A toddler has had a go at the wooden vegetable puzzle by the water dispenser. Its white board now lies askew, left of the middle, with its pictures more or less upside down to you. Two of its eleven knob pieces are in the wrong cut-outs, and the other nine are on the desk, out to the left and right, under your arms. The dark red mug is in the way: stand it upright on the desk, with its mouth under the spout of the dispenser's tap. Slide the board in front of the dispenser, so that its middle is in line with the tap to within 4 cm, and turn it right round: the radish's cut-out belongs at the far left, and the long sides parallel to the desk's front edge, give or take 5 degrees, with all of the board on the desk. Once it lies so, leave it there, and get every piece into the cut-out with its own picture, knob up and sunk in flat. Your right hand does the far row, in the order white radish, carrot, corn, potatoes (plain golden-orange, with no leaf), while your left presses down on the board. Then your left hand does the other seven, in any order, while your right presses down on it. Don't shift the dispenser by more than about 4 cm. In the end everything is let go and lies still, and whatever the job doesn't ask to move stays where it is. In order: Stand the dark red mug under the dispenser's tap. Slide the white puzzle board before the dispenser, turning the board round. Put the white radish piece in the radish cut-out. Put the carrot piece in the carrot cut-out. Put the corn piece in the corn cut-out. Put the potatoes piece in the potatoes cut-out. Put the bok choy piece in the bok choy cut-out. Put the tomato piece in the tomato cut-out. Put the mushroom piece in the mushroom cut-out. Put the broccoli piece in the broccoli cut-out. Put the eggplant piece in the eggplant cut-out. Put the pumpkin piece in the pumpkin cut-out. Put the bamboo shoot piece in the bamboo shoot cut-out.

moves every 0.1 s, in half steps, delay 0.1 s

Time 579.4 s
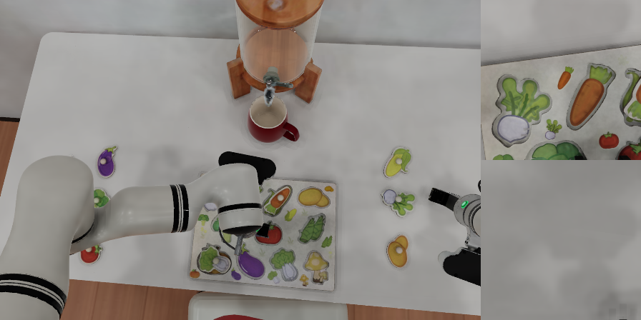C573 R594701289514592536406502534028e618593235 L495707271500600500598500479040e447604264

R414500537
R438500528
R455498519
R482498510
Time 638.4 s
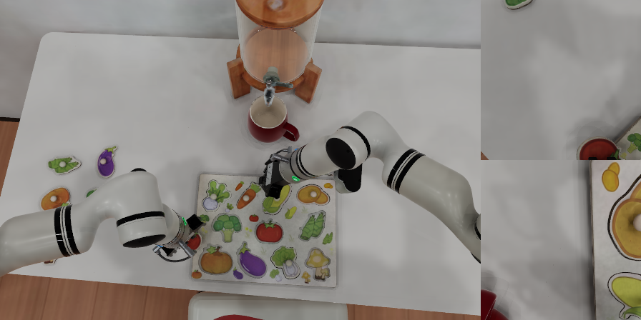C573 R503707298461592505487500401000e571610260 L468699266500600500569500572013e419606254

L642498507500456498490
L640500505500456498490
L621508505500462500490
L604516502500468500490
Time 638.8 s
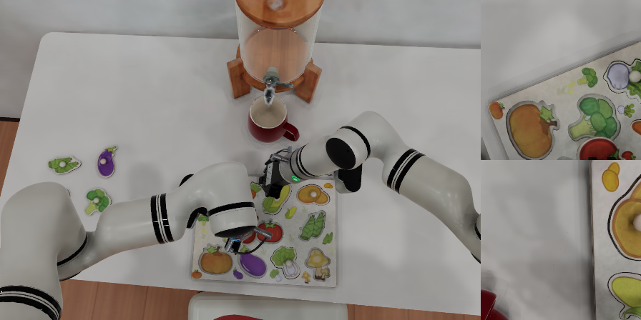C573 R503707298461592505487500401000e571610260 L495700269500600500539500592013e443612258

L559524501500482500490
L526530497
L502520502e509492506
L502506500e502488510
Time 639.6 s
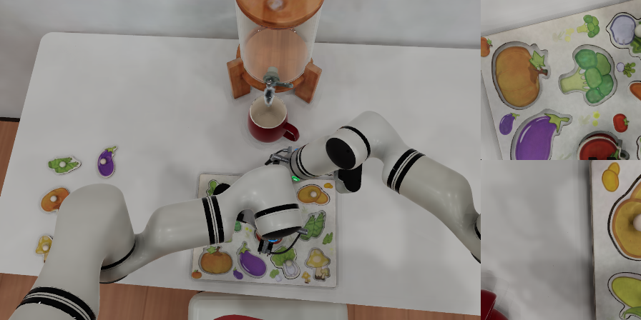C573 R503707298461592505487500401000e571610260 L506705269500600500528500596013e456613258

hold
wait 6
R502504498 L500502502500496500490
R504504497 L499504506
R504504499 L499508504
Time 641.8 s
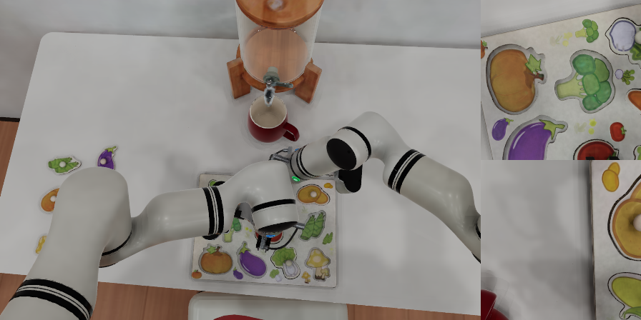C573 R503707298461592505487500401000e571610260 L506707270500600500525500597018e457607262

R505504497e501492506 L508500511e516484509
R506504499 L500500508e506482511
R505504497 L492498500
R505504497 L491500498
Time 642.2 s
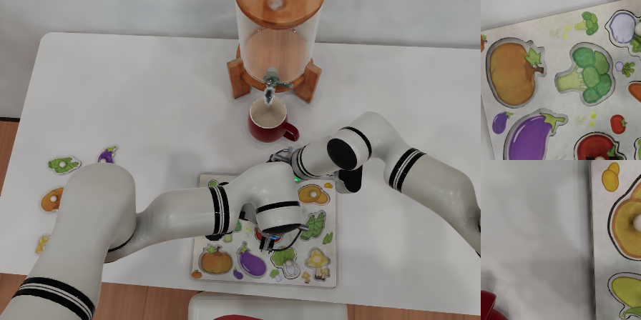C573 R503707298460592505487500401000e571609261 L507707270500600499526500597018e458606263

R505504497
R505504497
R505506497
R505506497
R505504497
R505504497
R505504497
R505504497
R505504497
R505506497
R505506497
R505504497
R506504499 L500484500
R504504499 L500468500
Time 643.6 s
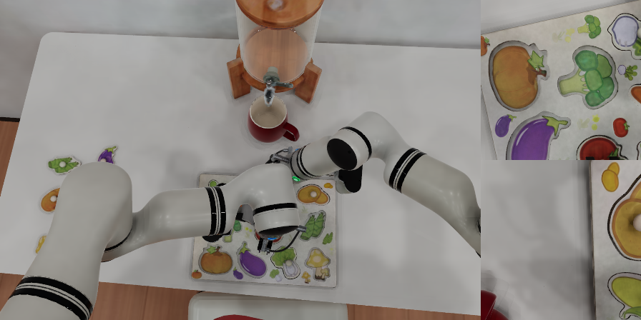C573 R503707298460592505487500401000e571609261 L506706270500600499526500597018e456605263

R502504500 L465462499502496498505
R500502500 L428466498502490498505
L384484500502486498500
L365498500503482493500
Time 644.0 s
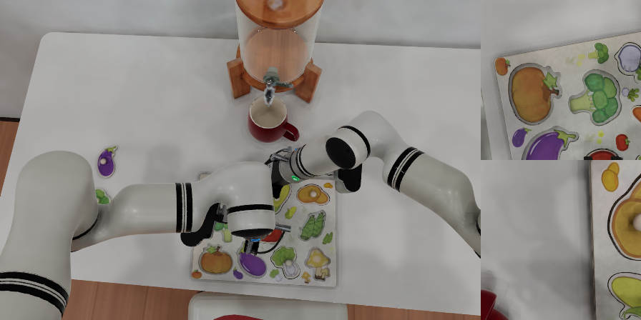C573 R503707298461592505487500401000e571609261 L497700269502600500521499598022e444602264

R502504500 L353504496501478494500
R502504500 L354502496501478494500
R502502498 L354502496501478494500
R502502498 L354502494501478494500
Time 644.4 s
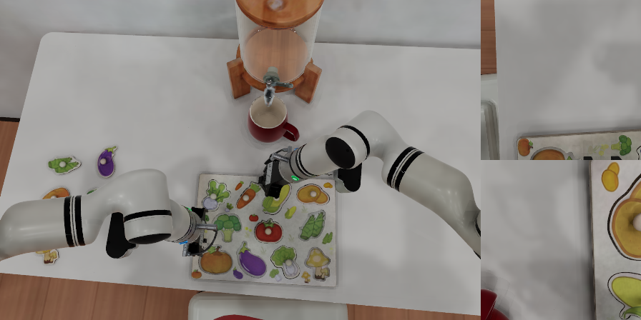C573 R503707298461592505487500401000e570609261 L469700268507600502507498600022e415599256

R502504498 L354502494501478494500
R502504498 L356502494499478494500
R502502498 L354502494499476494500
R502502498 L354500494501474494500e447454419
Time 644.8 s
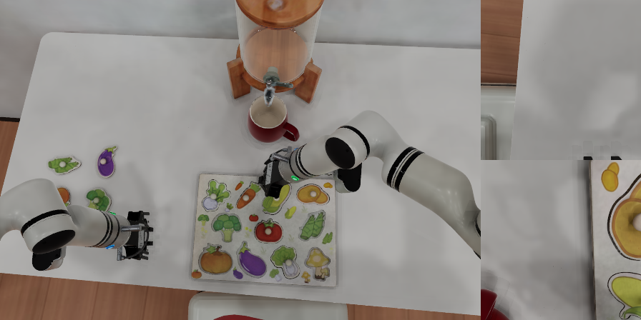C573 R503707298461592505487500401000e570609261 L440701267512599503495498600022e395589239

R502504498 L356500494499474494500e463466424
R502504498 L357502489496474493500
R502502498e501492506 L374502492498474492500
R502502498e501492506 L388502491499474494500
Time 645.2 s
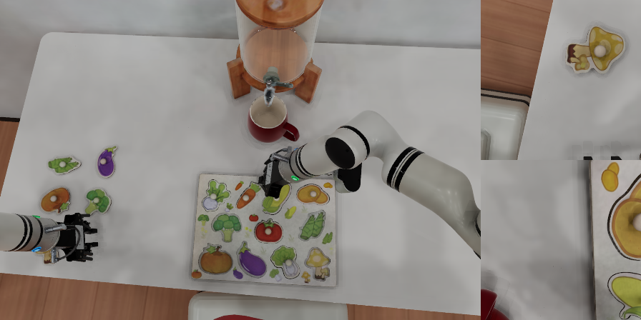C573 R503707298461592505487500401000e570609261 L411701266517598505481498598022e388583226

R504502499 L427502490497484495500
R504504497 L456504492497488496500
R502504498 L489502498499494496500
R502502498
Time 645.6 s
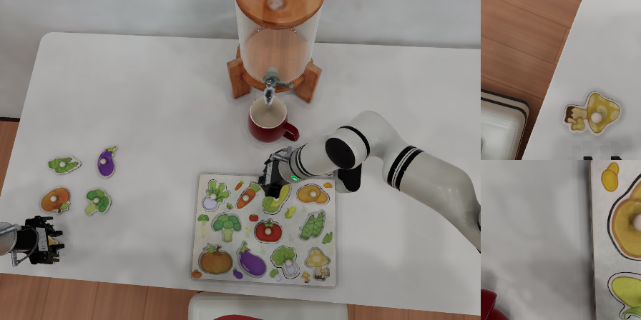C573 R503707298461592505487500401000e570608262 L396701265518598506471500596022e387584221

R504502497 L507500503
R504504497 L507500503
R502504498 L507500503
R502502498 L504500501
R504502497
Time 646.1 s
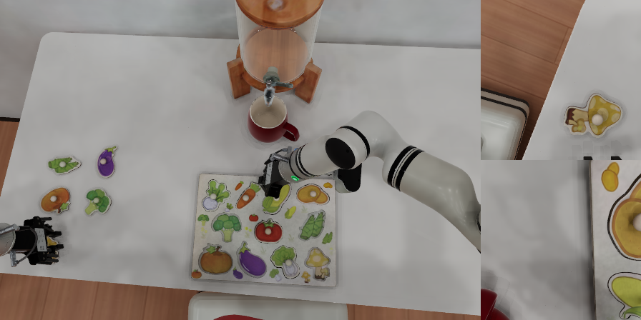C573 R503707298461592505487500401000e570608262 L396701265519598506470500596022e387585221

R504504497
R502504498
R502502498
R504502497
R502504498
R502504498
R504502497 L489504498
R504502497 L480506494
R502504498 L464512485498498500507
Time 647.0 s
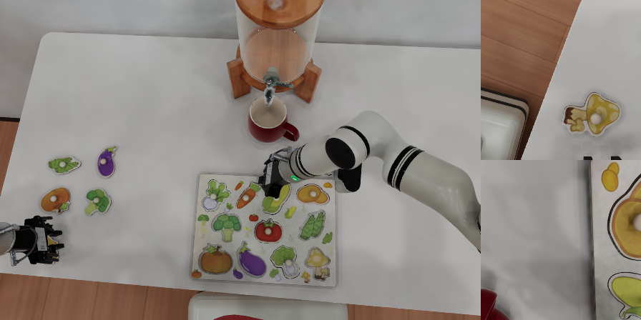C573 R503707298461592505487500401000e570608262 L395701265519598506471500596022e387585221

R502504498 L455516480498500500507
R504502497 L464518485
R504502497 L480518490
R502504498 L493518495500498498494
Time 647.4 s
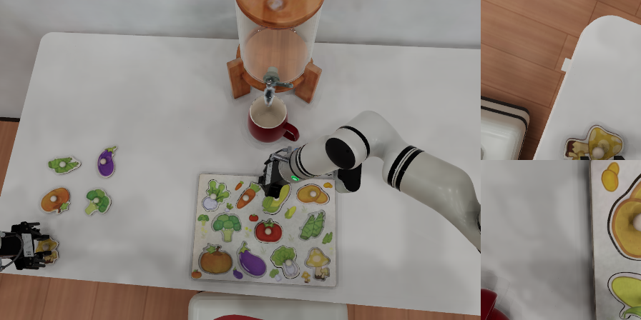C573 R503707298461592505487500401000e570608262 L387704262519598505472500596029e388589221

R502504498 L498518498500498500494
R504502499 L502514500500498500490
R502502498 L500510500500500500493
R502504498 L498506498500500500479
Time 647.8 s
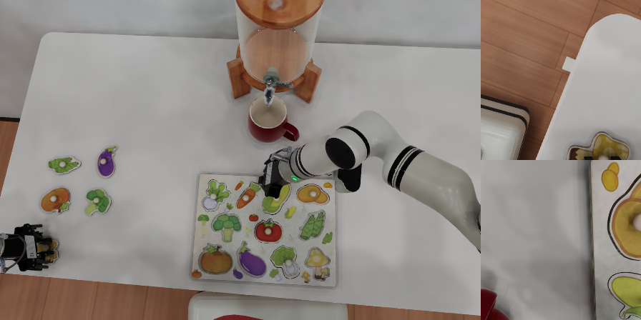C573 R503707298461592505487500401000e570608262 L387707262519598506471500596020e389592221

R504504497 L498502500500500500483
R504502497 L498500500500500500490
R502502498 L498500500500500500490
R502504498 L498500500500500500490
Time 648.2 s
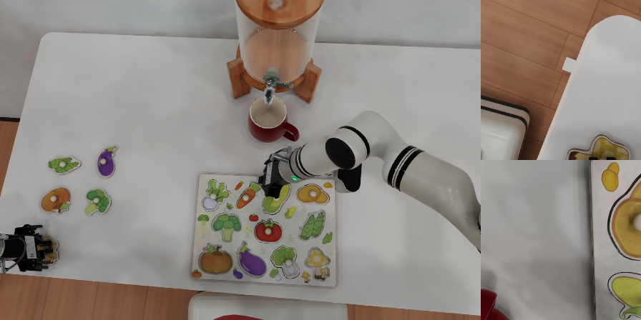C573 R503707298461592505487500401000e570608262 L387708261519598506471500596012e389592221

R504504497 L500484500
R504502497 L500470500
R502502498 L518458497
R502504498 L538452495
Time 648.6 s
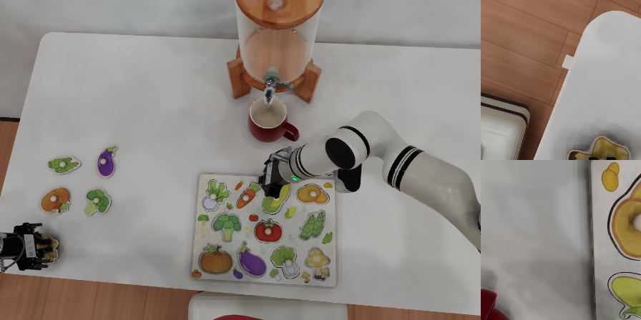C573 R503707298461592505487500401000e570608262 L389704262520598506471500596012e388589220

R504504497 L580470492500508502490
R504502497 L606490491501510504490
R502502498 L631498493500512500490
R502504498 L630496499502512502490
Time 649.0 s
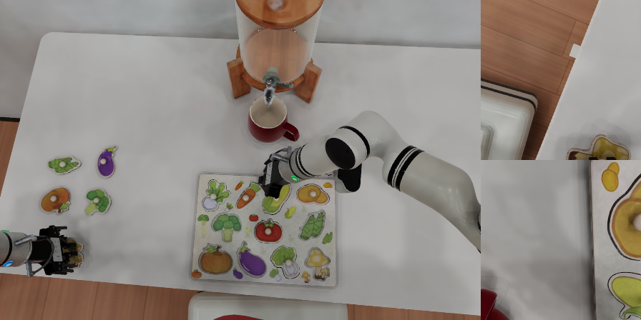C573 R503707298461592505487500401000e570608262 L408700260520598504472502596012e386581220

R504504497 L633496500502512502490e511520535
R504502497 L636496500504516499490e517542535
R502502498 L640500495504514499490
R502504498 L639500493502514500490
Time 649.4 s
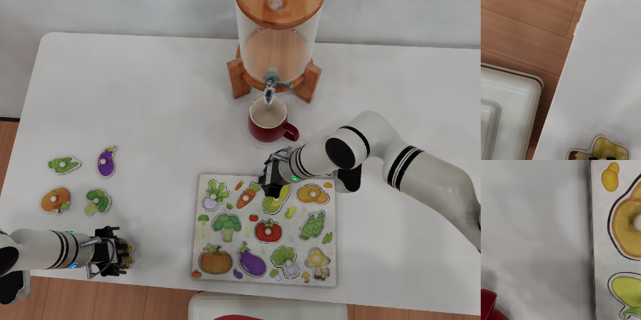C573 R503707298461592505487500401000e570608262 L435699259519598504476501597012e390586228

R504504497 L642500495502514500490
R504502497 L644500494500512498490
R502502498 L645500492500512498490
R502504498 L645500492502512498490
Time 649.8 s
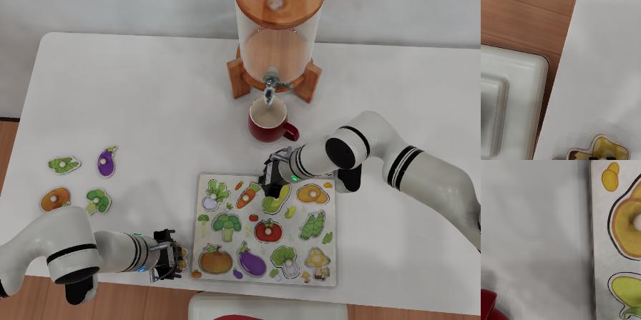C573 R503707298461592505487500401000e570608262 L463699258519598503481501598012e401601239

R504504497 L647498489502512498490e614574549
R504502497 L645498490500510500490e627564542
R502502498 L647498489500510500490
R502504498 L646498487500510498490
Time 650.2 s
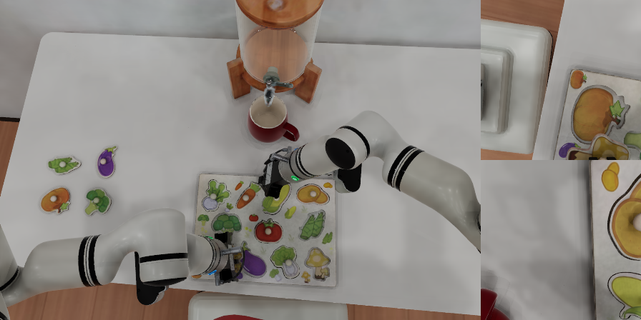C573 R503707298461592505487500401000e570608262 L492699256519598502487501599012e424614249

R504504497 L644498488500510498490
R504502497 L642500488500510500490
R502502498 L628504487500508500490
R502504498 L613508484500508498490
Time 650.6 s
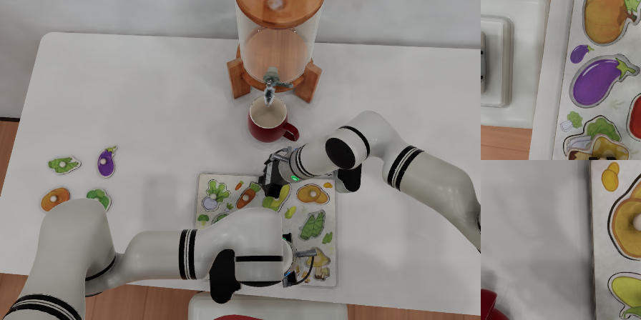C573 R503707298461592505487500401000e570608262 L520700255520598501492500600012e451616254

R504504497 L567520489e572458523
R504502497 L530528498e541464521
R502502498 L505520505
R502504498 L502504508
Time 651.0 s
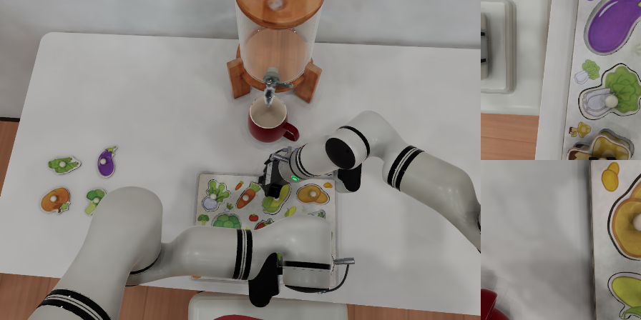C573 R503707298461592505487500401000e570608262 L533704253520598500495501600012e465611257

R504504497
R504502497
R502502498
R502504498
R504504497
R504502497
R502502498
R502504498
R504504497
R504502497
R502502498
R504504497 L498504502
R505504497 L497506507500500502490
R505504497 L499508504
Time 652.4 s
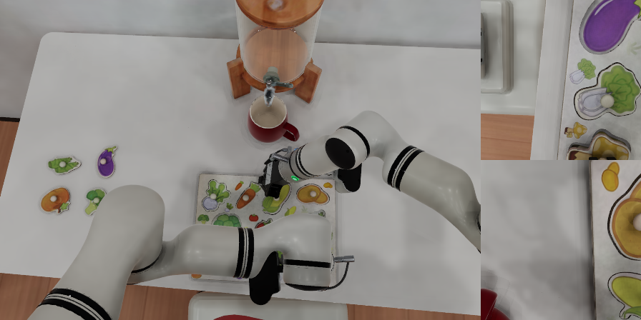C573 R503707298461592505487500401000e570608262 L532704254520598501495500600012e465610257

R505504497 L500508500e511482512
R507504496 L503506495500502498514e511476514
R507506495 L502502502502502500506
R507506495
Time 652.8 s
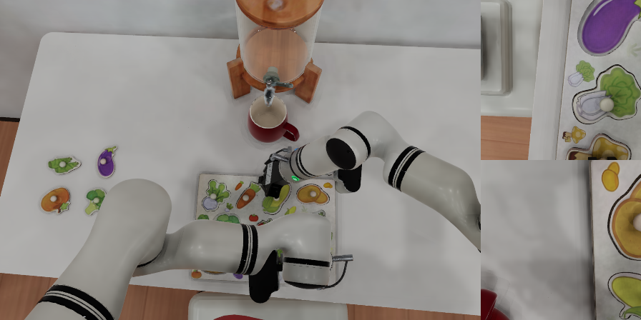C573 R503707298461592506486500401000e571608262 L532706254520598501495500600016e466608259

R507504496
R507504496 L498500492e504484509
R507506495 L495500487e502482512
R507506495 L497496505
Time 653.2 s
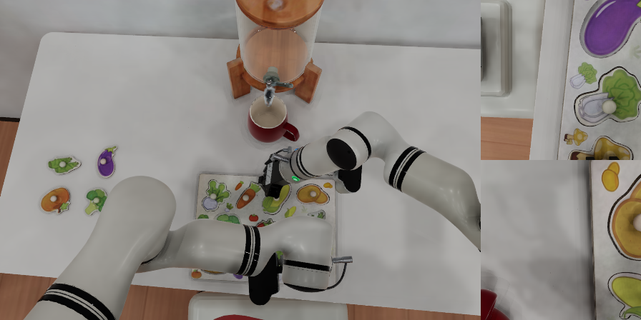C573 R503707298460592506486500401000e571608262 L532706254519598501495500600018e467606260

R507504496 L498498519
R507504496 L505500505
R507506495 L516498487
R507506495 L513498495
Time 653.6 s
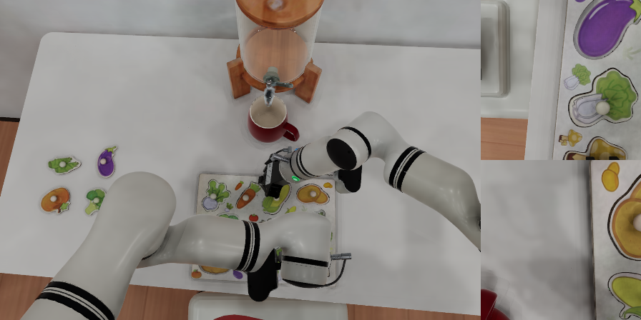C573 R503707298460592506486500401000e571608262 L532706255519598501495500600018e467605261

R507504495 L505500513
R507504495 L496500509e502484510
R507506495 L495500493e500484510
R507506495 L497498495
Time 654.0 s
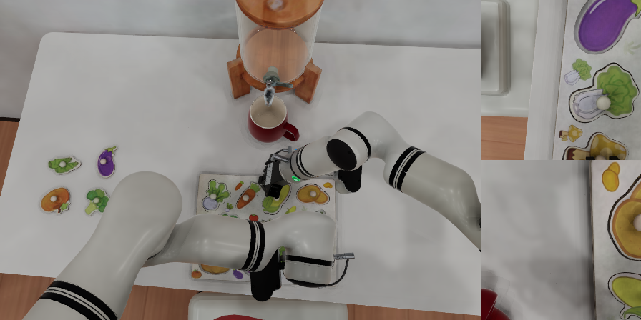C573 R503707298460592506487501401000e571608262 L533706255519598501495500600018e469604261

R507504496
R507504496
R505504495
R505504495
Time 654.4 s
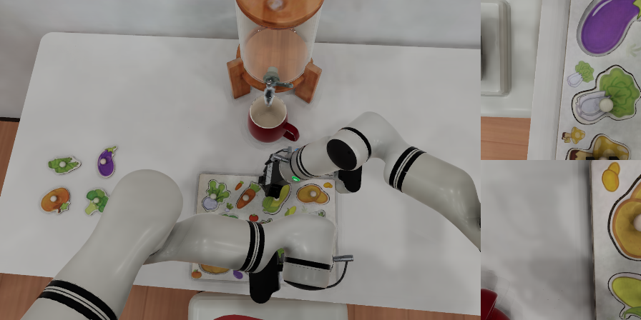C573 R503707298460592506487501401000e571608262 L532706254519598501496500600018e468603262

R507504496
R507504496
R505504495
R505504495
R507504496
R507504496
R505504495
R505504495
R505504497 L498484500
R504504497 L496466501
R502502500 L456466513500508502506
L413476523503514505506
L374492535504516507500
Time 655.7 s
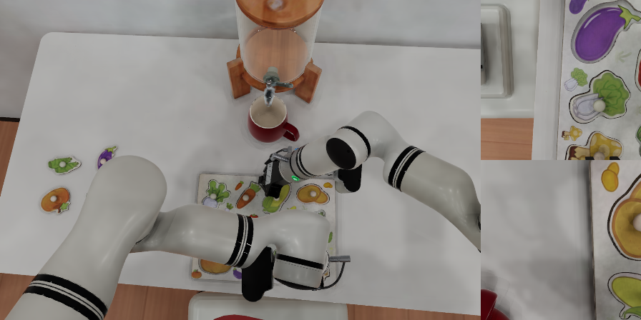C573 R503707298461592505487500401000e571608262 L527700255519598500501499600021e463599265

L365500537504520507500
L357504540504520507500
L359502538504520507500e371498489
L357502538504518507500e370504473
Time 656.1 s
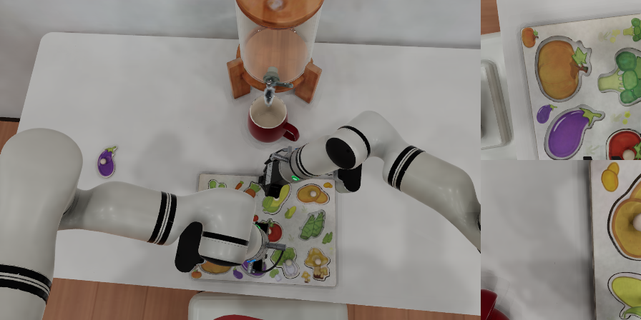C573 R503707298461592505487500401000e571608262 L500700262514599501519497598023e442593269

L354506533502516508500
L354506533502518508500
L356504533502518508500e399478455
L356502535502516508500e406486445
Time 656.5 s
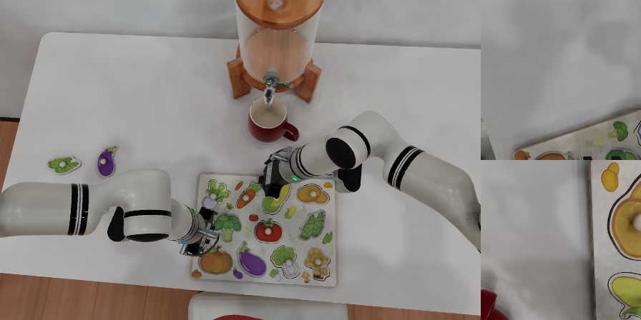C573 R503707298461592505487500401000e571608262 L471700269509600501537496593023e420590263

L353506529500514508500
L353504529500516508500
L356502533502518508500e444482452
L369502528500514508500e454496452
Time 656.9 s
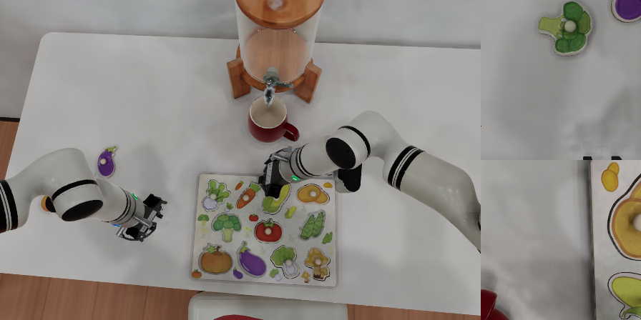C573 R503707298461592505487500401000e571608262 L443701276504600501553497585023e405585254

L381506519497510507500
L417504512499506504500
L445502511500502502500
L480500504
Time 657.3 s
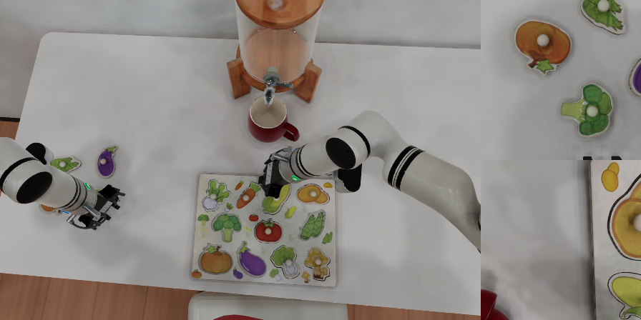C573 R503707298461592505487500401000e571608262 L422702280500600500561500579023e399584248

Re497492507 L492500502
Re497492507
hold
hold
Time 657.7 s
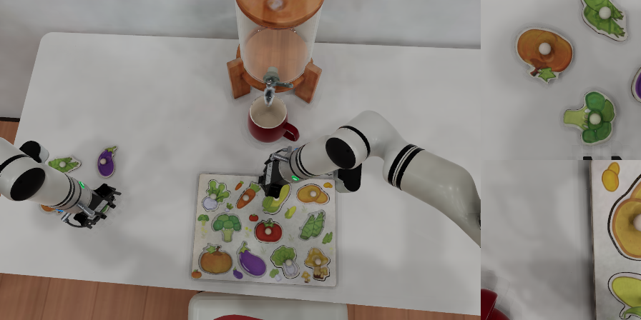C573 R503707298461592505487500401000e570607263 L420702281500600500561500579023e398584247

hold
L491504506
L482506512
L467510521500498500507
L461516528498498500507
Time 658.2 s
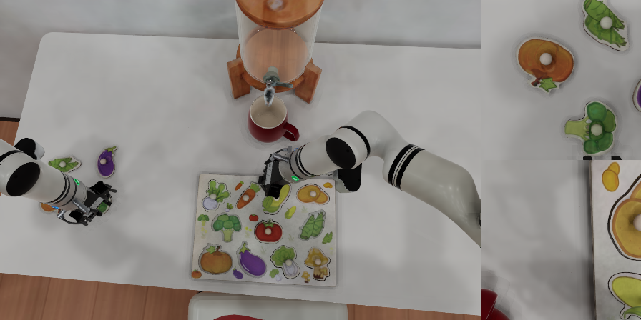C573 R503707298461592505487500401000e570607263 L416702283500600500562500579024e399585247

L467520521
L486520511
L501520504500500498493
L502520500500500500493
